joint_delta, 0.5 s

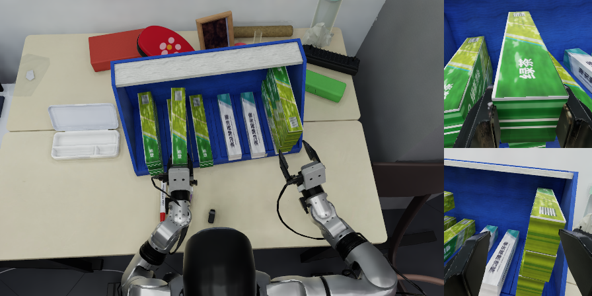R joints -12 -87 30 -21 71 -27 -12, 343 -193 217, 94 33 8, 32 -94 12, 60. L joints -23 22 -25 -29 -27 35 42, 360 94 143, 100 4 -5, 3 -100 -7, 34. Camera -12 6 1035, 40 -3 -91, -3 -100 1

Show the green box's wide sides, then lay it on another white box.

R571504502566381336638499 L589711527360510385323490
